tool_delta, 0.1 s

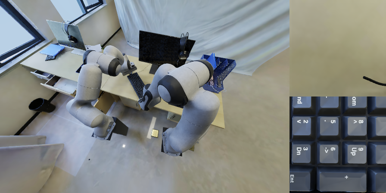R 29 829 383, -1 100 1, 89 0 46, 0. L -183 834 783, 17 99 0, 88 -15 45, 0. Camera 867, 0 88 47, 100 0 0

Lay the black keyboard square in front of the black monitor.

R516538488500508485500 L457490496500500486500
